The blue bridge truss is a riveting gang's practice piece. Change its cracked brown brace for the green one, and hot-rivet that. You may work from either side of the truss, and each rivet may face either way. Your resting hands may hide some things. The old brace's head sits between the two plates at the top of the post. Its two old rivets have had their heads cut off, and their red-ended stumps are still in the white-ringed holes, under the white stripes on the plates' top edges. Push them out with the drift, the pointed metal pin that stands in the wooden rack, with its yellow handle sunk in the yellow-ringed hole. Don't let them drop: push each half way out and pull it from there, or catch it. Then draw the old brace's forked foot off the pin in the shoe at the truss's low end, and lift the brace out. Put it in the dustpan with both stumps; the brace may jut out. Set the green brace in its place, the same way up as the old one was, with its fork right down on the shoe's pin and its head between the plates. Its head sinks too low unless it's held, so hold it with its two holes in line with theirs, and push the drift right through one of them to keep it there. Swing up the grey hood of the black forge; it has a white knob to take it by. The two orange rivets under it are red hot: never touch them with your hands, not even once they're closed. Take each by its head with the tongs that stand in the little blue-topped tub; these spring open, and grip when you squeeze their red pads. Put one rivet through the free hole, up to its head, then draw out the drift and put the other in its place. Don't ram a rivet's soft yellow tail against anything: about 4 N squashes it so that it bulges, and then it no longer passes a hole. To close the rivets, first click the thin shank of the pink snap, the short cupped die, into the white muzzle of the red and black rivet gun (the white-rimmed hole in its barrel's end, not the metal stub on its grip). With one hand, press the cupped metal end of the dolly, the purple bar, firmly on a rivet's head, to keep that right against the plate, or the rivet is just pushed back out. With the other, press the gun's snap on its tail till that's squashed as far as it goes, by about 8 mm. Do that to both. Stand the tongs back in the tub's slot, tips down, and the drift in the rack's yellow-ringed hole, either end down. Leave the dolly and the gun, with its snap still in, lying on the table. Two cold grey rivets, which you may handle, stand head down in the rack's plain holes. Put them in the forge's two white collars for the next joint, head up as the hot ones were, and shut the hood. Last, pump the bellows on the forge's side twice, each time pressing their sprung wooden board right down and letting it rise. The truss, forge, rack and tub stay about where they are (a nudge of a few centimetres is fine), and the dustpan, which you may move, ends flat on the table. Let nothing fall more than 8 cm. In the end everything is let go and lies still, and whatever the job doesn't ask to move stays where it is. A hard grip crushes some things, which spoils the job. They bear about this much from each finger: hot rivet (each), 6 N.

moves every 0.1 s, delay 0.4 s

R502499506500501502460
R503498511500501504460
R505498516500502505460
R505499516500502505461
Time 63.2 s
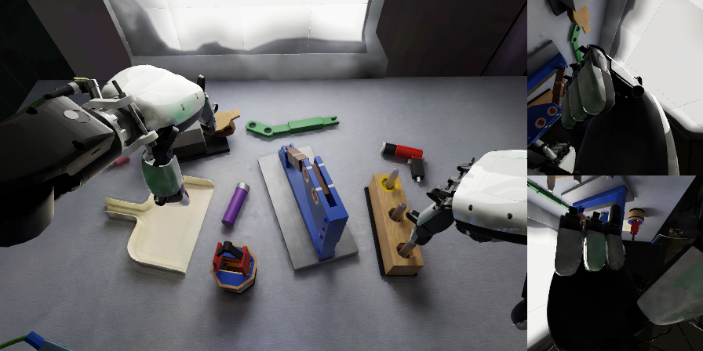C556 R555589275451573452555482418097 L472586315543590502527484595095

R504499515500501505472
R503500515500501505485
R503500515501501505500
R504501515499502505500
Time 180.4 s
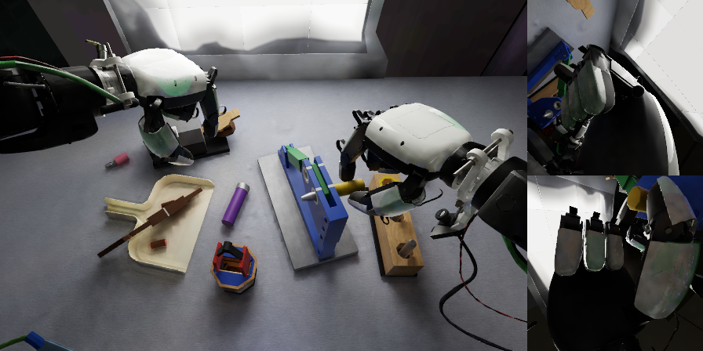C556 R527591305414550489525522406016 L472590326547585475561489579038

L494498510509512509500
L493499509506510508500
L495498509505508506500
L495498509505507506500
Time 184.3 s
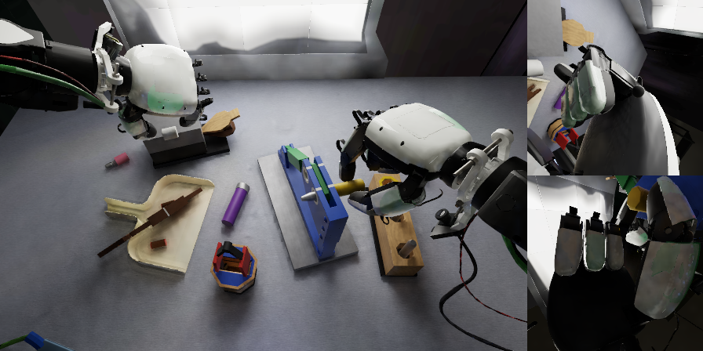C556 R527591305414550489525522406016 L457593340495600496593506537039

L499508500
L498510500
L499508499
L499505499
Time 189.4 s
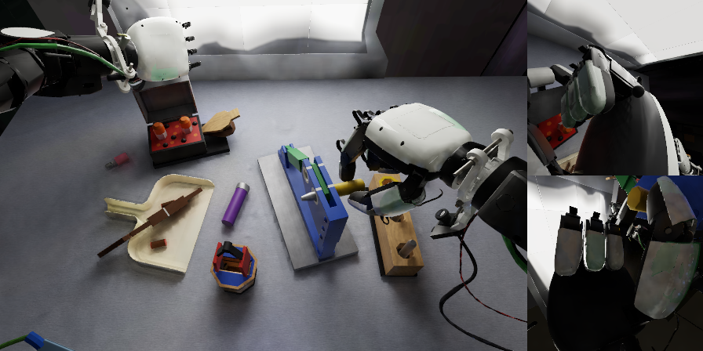C556 R527591305414550489525522406016 L447591377482588543593500538024

L499500499500500500510
L499500499500501500508
L499501499500501500506
L500501499500500500505
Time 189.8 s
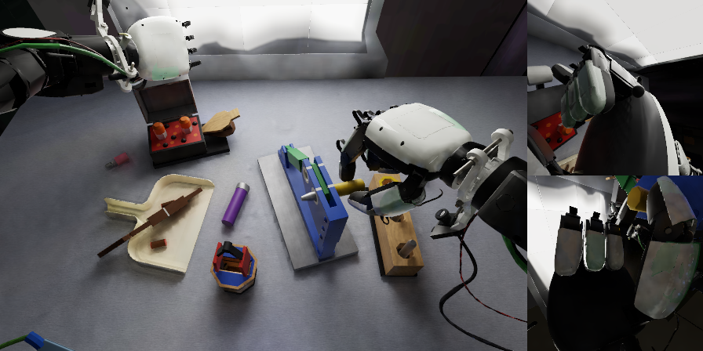C556 R527591305414550489525522406016 L447591377482588543592500539031

L499501500500500501505
L499500500500500501505
L499500500500500500505
L499500500500500500505
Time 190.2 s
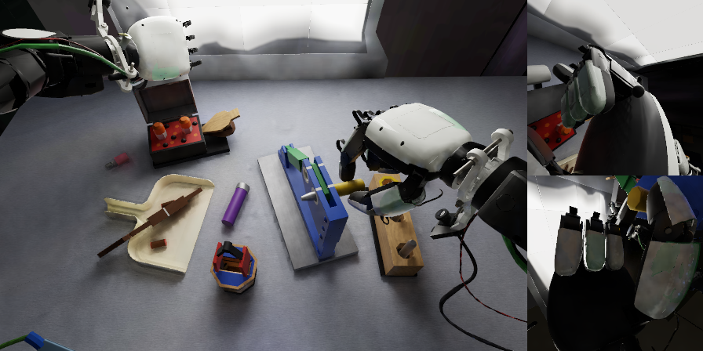C556 R527591305414550489525522406016 L447591377483588544592499539035

L500500500500500500505
L504489486499500499519
L509477471497501499519
L509479460494505496515
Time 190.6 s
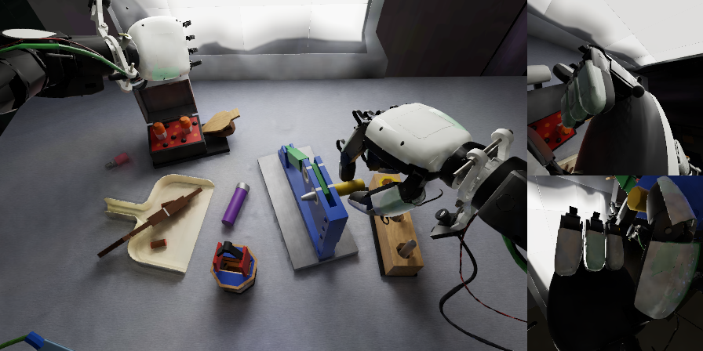C556 R527591305414550489525522406016 L447591377482588544592499539035

L505484456492508495510
L501490458491508495507
L501494461492507496506
L501494462493507496506
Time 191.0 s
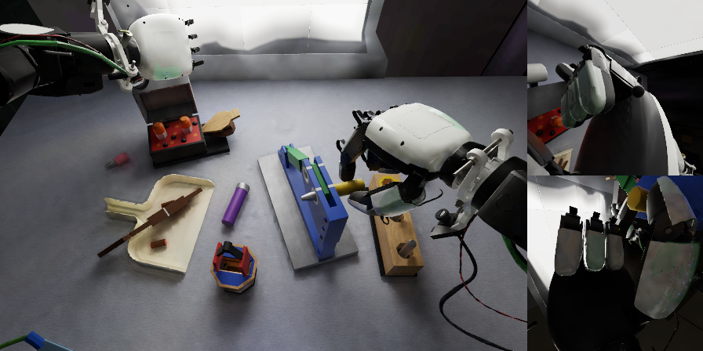C556 R527591305414550489525522406016 L449589373482589542592500539044

L502495462493507496505
L499495476496504498505
L500495476496504498505
L504496469495504497505
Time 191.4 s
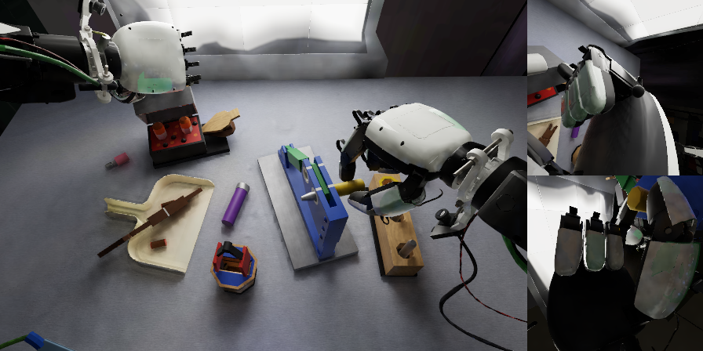C556 R527591305414550489525522406016 L453586357492594532596498529048

L507496462494506497505
L504496475496504498505
L503495476496504498505
L506496471495504498500
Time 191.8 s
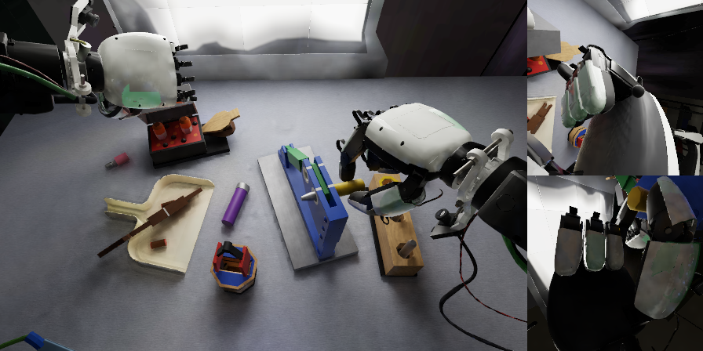C556 R527591305414550489525522406016 L454585346497597524597497523049

L508495463495506497500
L506496475497504498500
L505496475497503498500
L507496471496504498500
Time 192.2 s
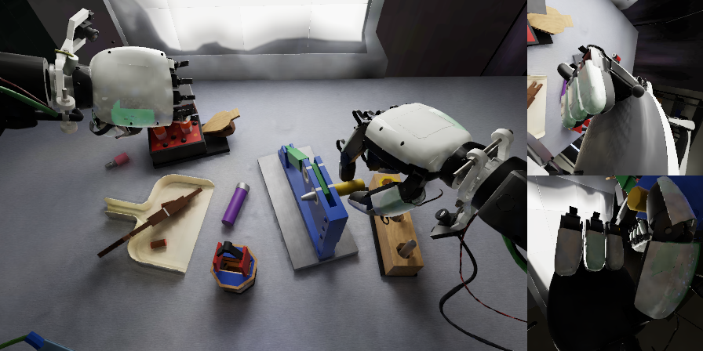C556 R527591305414550489525522406016 L457585333502599516599496516049

L509496464495505497500
L507496476497503498500
L507496475497503498500
L511496471497504498500
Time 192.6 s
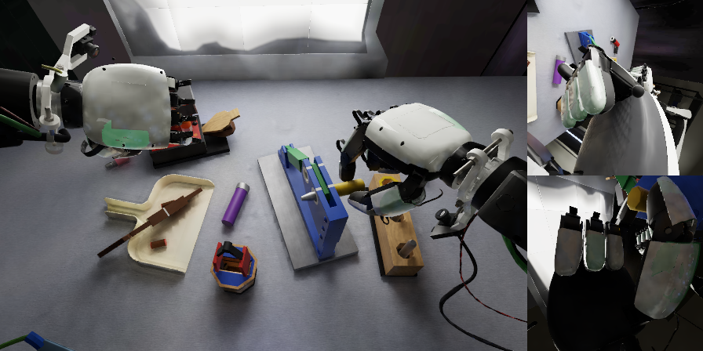C556 R527591305414550489525522406016 L459585322504599510599495510050

L512496464497505497500
L509496476498503498500
L508497476497502498500
L512496473498503498500
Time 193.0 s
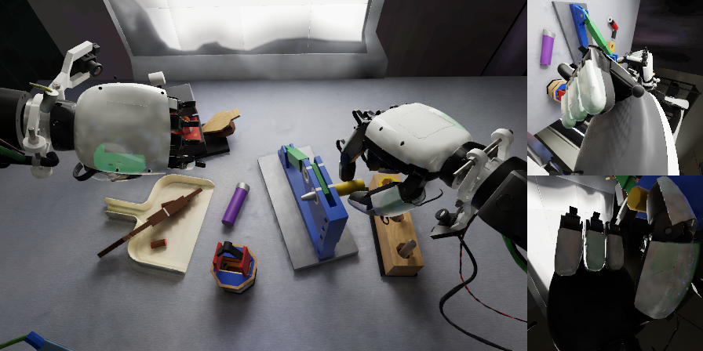C556 R527591305414550489525522406016 L462584313506600505600493506050

L515497465497504497500
L519497463498504497500
L519499464498503497500
L519499464498503498500
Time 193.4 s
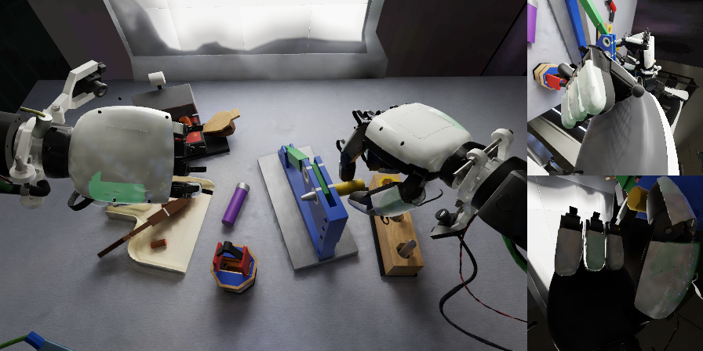C556 R527591305414550489525522406016 L467584301509600499600491501050

L511499477498502499500
L513502479500502499500
L518506477502502500500
L521509471501502500500
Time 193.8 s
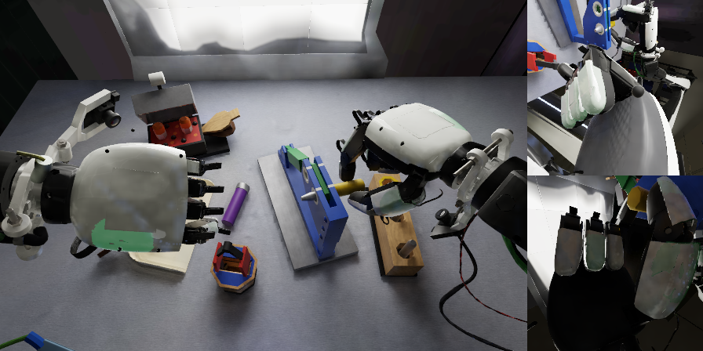C556 R527591305414550489525522406016 L474583288513599496599487496050

L520514480505504502500
L515519492507504505500
L510517498505503504500
L508512503504503503500
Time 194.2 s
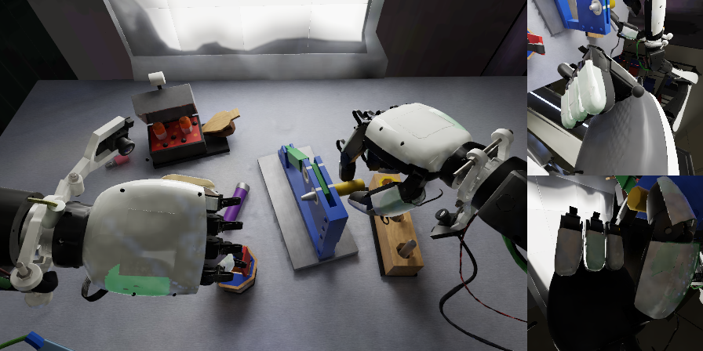C556 R527591305414550489525522406016 L479585279513599498599487493050

L505509506504503502500
L505507509505503502500
L503506509504502502500
L503504508503501501500
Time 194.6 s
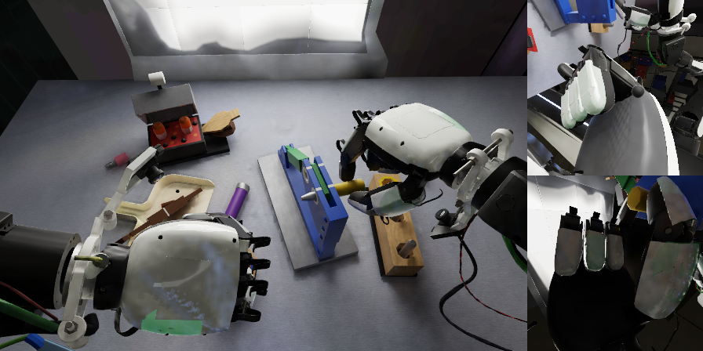C556 R527591305414550489525522406016 L483591277507600506599493488050

L503503507503501500500
L503503508504501501500
L503504507503501501500
L503503506503501501500
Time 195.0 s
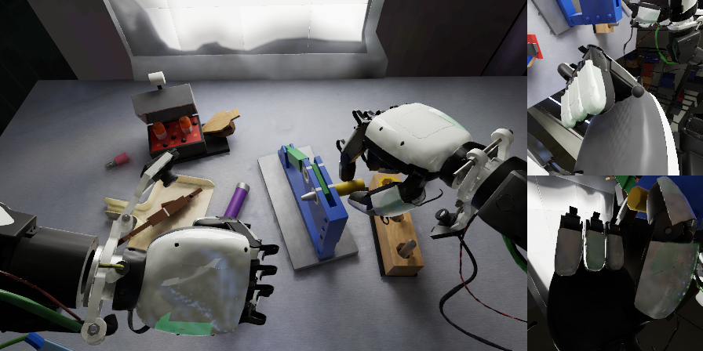C556 R527591305414550489525522406016 L484594279504599510599498484050

L502501503
L502499502
L502499501
L502499501
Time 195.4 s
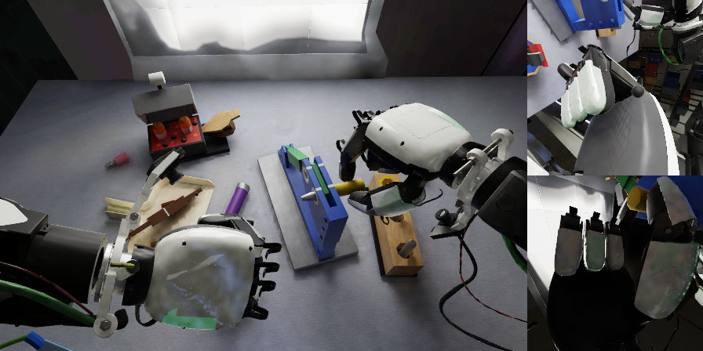C556 R527591305414550489525522406016 L484595281502599514598500483050

L502498501
L501499501
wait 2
L501507504
L502513507
L502516507
L502512503
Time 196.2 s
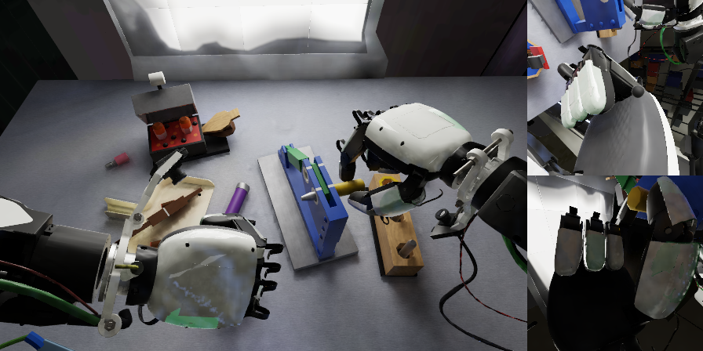C556 R527591305414550489525522406016 L484596282502599516598501482050

L502510502
L501509502
L501509503
L501507501
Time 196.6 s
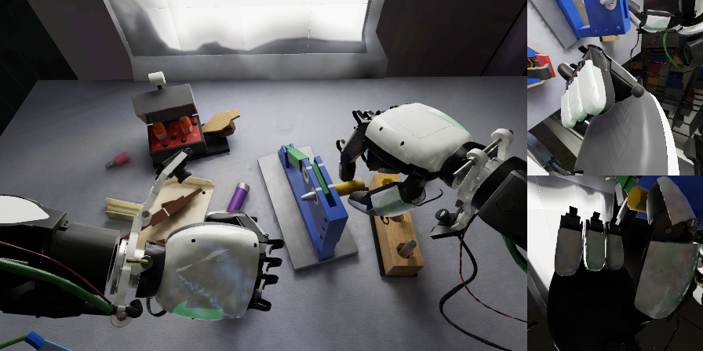C556 R527591305414550489525522406016 L485599284502599517598501482050

L501507501
L500507502
L500508503
L500506502
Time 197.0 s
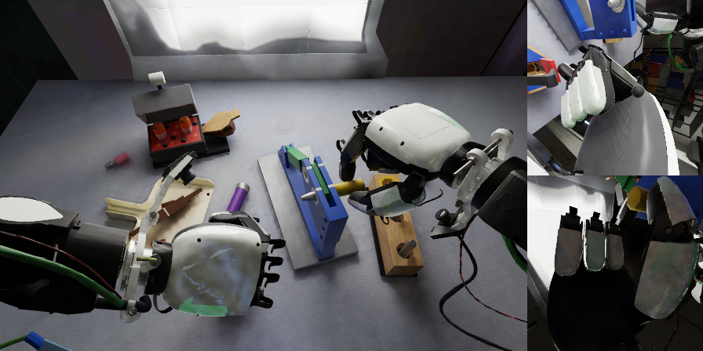C556 R527591305414550489525522406016 L485602286502599517598501482050

L501504500
L500502499
hold
hold
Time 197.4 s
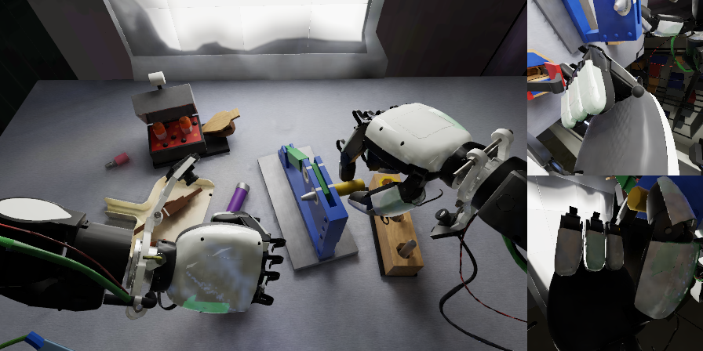C556 R527591305414550489525522406016 L485604287502599517598501482050

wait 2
L500500499499500499478
L500500499499500499478
L500501500499500500486
L500501500500500500495
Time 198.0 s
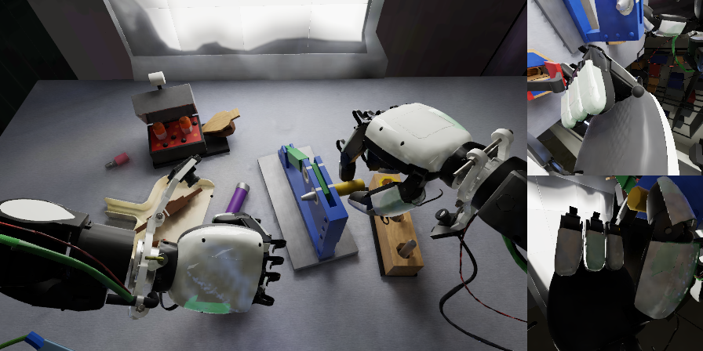C556 R527591305414550489525522406016 L485605287502599516598501482050

hold
hold
hold
hold
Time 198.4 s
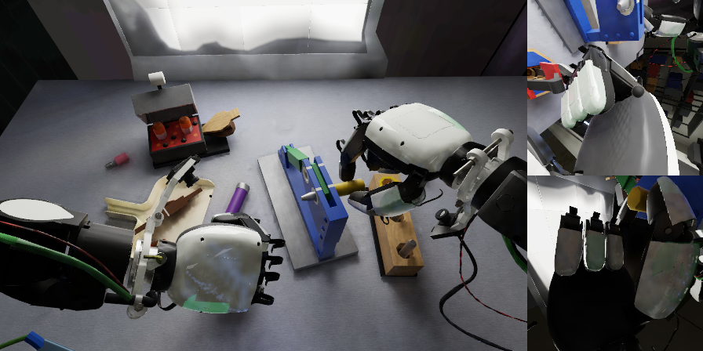C556 R527591305414550489525522406016 L485605287503599515598500482034

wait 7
L500492500
L500485500
L500479501
L500477502
L499477503
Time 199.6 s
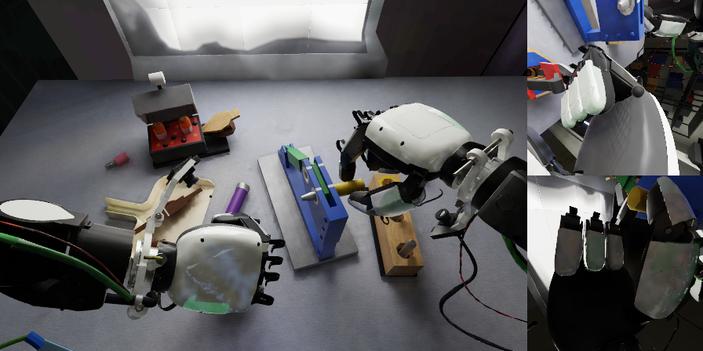C556 R527591305414550489525522406016 L485605286503599515598500482034

L499477503
L499475504
L500473504
L496474513502498500500
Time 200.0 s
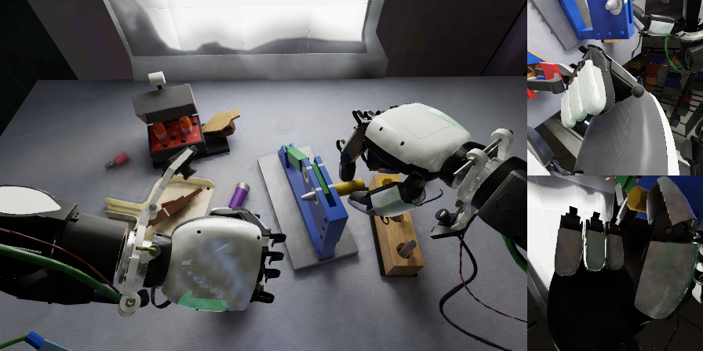C556 R527591305414550489525522406016 L485599286502599513598500482034

L492477521503496500500
L487482531504493500500
L483486538503491501500
L482488540503490501500
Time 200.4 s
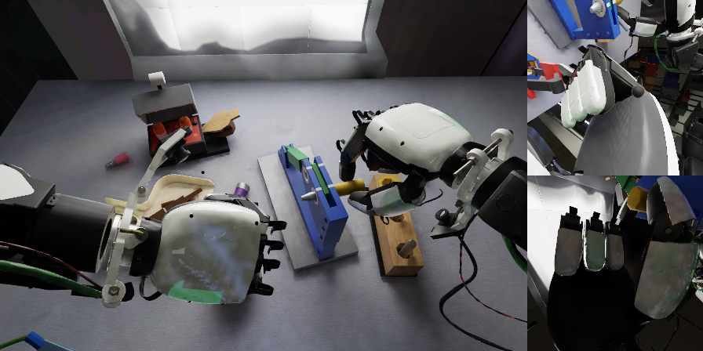C556 R527591305414550489525522406016 L485592286502599512598500482034

L483488540504490501500
L484489538502490501500
L484489538502490501500
L490491527503494500500
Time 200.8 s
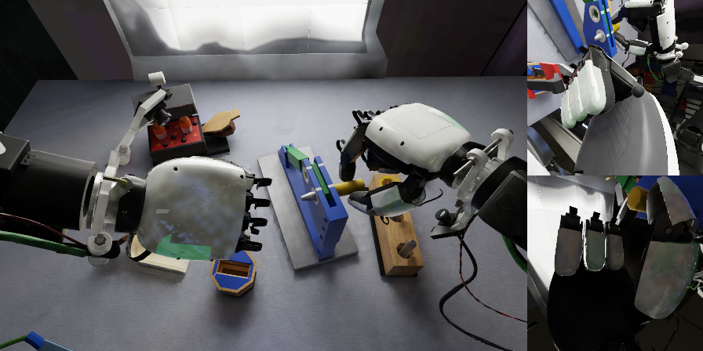C556 R527591305414550489525522406016 L480586295499599514600502491034

L490491526503494500500
L487491529501491500500
L485490536501490500500
L489492527502493500500
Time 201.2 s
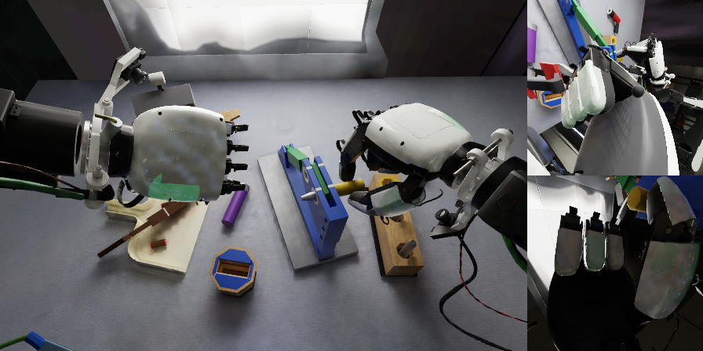C556 R527591305414550489525522406016 L474583309495599515600504504034

L490492526502493500500
L488491529501491500500
L485489536502489500500
L490491526503493499500
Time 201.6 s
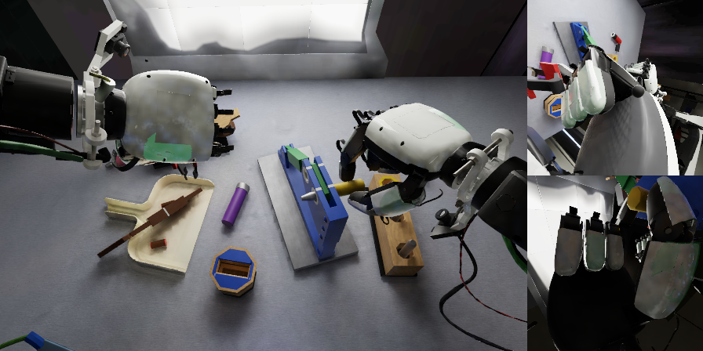C556 R527591305414550489525522406016 L469581319493599515599505515034

L491492526503493499500
L488492529501490499500
L487490533502489500500
L490491526502492500500
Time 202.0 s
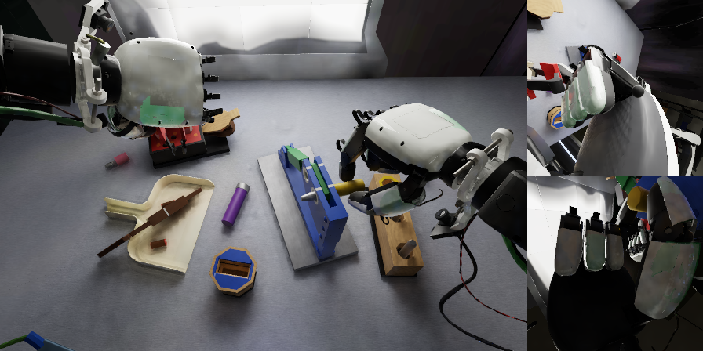C556 R527591305414550489525522406016 L463578329491598515596505526034

L494492521502494499500
L495493519501494499500
L494493518501494500500
L494493517502495500500
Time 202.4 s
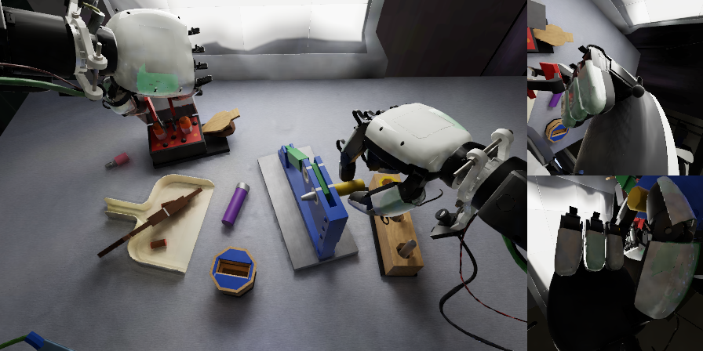C556 R527591305414550489525522406016 L459576337489598514593505537034

L497494514502496500500
L498496511501497500500
L498496510501497499500
L497496509501497499500
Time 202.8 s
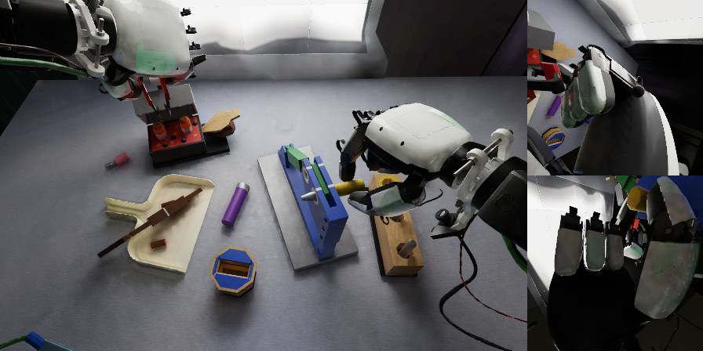C556 R527591305414550489525522406016 L456574344488598514589504545034

L496496509501497500500
L497495509501497500500
L499496506
L500497504
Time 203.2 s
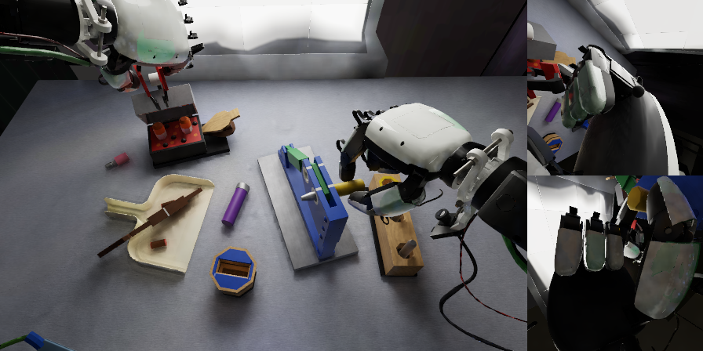C556 R527591305414550489525522406016 L455573348488598514587504549034

L500498502
L499498502
L500498502
L499498501
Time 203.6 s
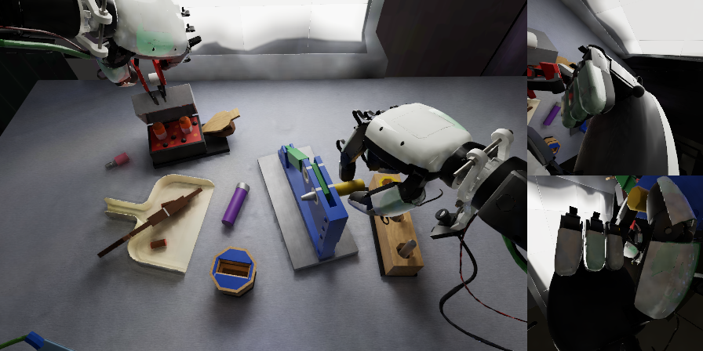C556 R527591305414550489525522406016 L454573350488598514586504551034

L500498501
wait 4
L496500512
L493500523501500501500
L494501523503498501500
L499502517503498501500
L501503511503498501500
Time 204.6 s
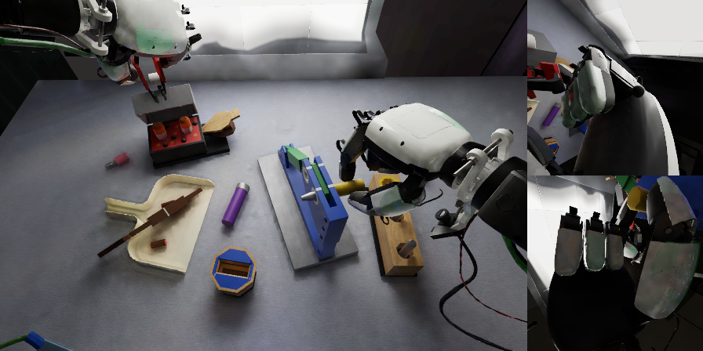C556 R527591305414550489525522406016 L454572351488598514586503551034

L501504510503498501500
L498505510504497501500
L497506510504496501500
L497507509504496501500
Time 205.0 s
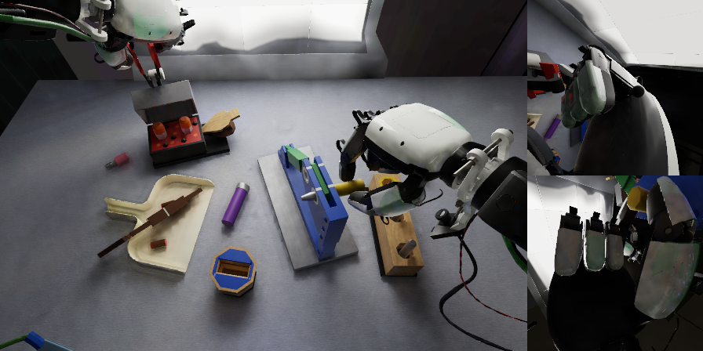C556 R527591305414550489525522406016 L451571359486597519585502553034

L497507509504497501500
L497508509503497501500
L497509508503496501500
L498509508504496501500
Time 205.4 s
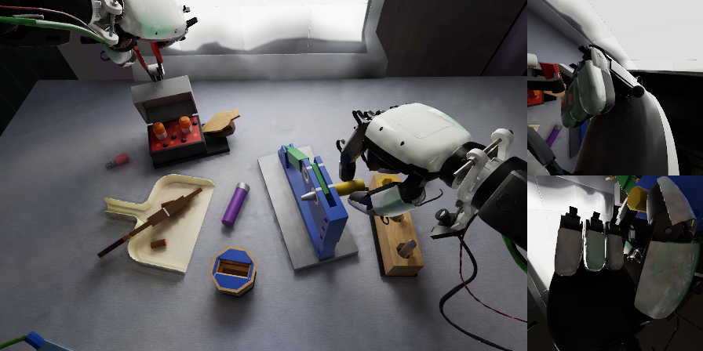C556 R527591305414550489525522406016 L450572363484596524582499557034

L498510508503497501500
L501503496497501500500
L504494485492504499500
L507485481492507498500
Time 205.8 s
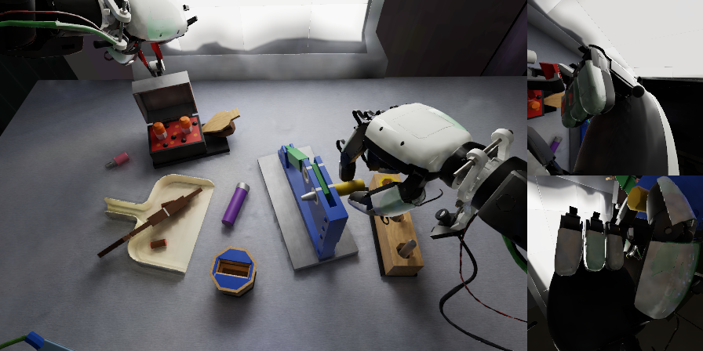C556 R527591305414550489525522406016 L449573367482594530580496560034

L505481481493507498500
L507492483494505498500
L510501487496503499500
L512507489497502500500
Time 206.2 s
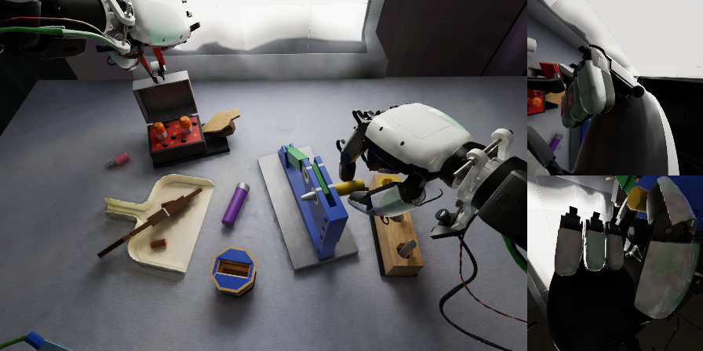C556 R527591305414550489525522406016 L450575365482595526580499560034

L509505493
L508505494499502500500
L506505494499502500500
L505506493
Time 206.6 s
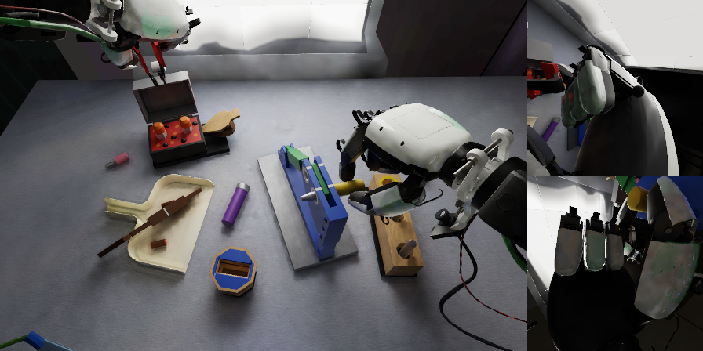C556 R527591305414550489525522406016 L453572359486597518584502555034

L505506493498501500500
L505506494
L505505495498501500500
L504505495
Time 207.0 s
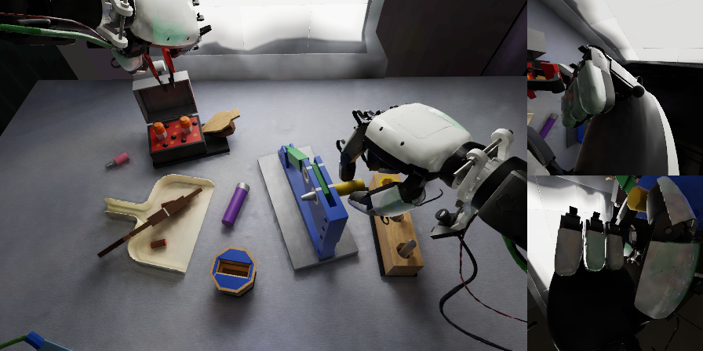C556 R527591305414550489525522406016 L457573357487597518585502553034

L502504496
L502503497
L500502498
L499502499
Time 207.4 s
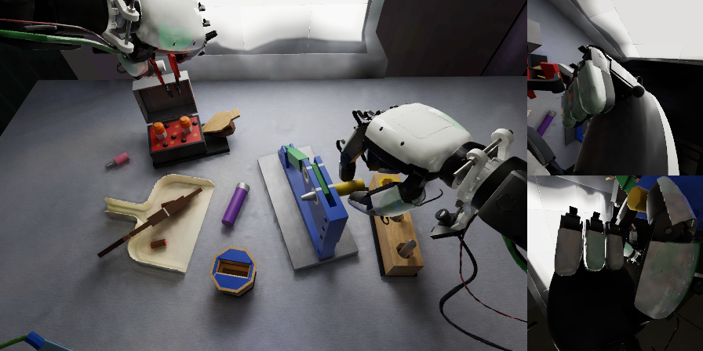C556 R527591305414550489525522406016 L459574355488598516585502552034

L499502499
L499502499
L499502499
hold
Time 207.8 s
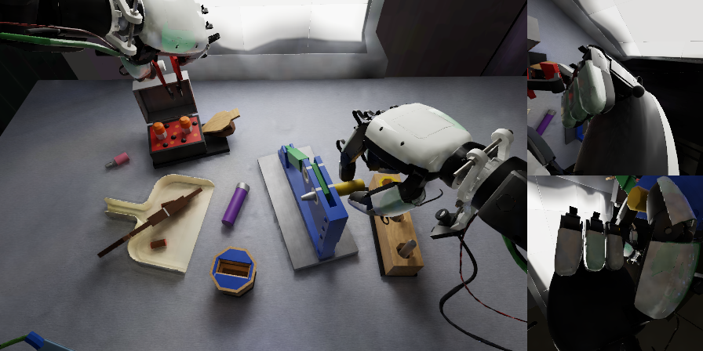C556 R527591305414550489525522406016 L459575354487598516586503551034

hold
hold
hold
L500507501500500500514
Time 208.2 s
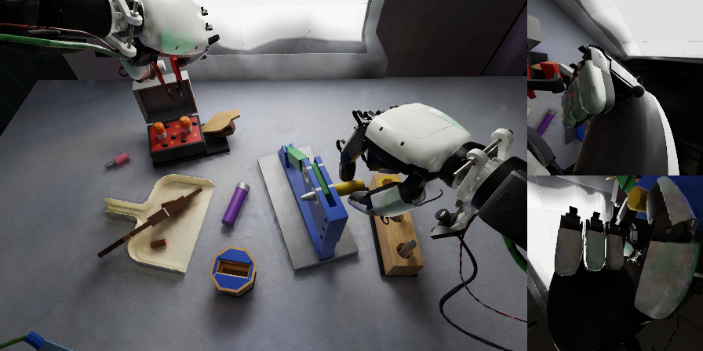C556 R527591305414550489525522406016 L459575354487598516586503551034

L500515501500500500514
L500519500500500500510
L500518499500500500507
L501515499499500500505
L500509500
L501507501
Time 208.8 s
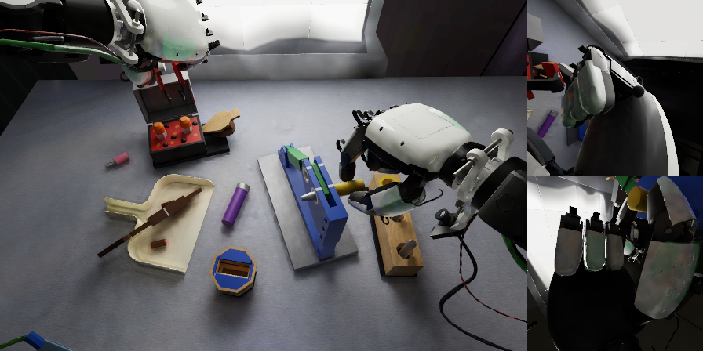C556 R527591305414550489525522406016 L459578354487598517586502551038

L501507501
L501509500
L501509500
L501509500
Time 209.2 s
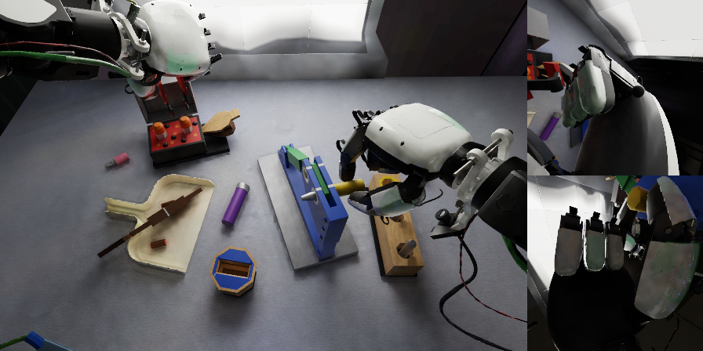C556 R527591305414550489525522406016 L459582354487598516586503551040

L501506500
L501503500
hold
hold
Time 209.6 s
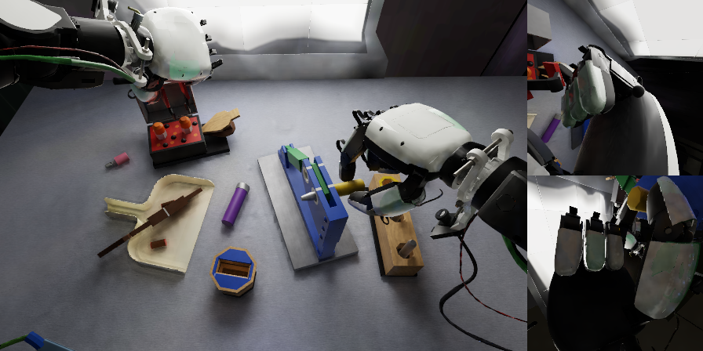C556 R527591305414550489525522406016 L459585354488598516586503551040

hold
hold
hold
hold
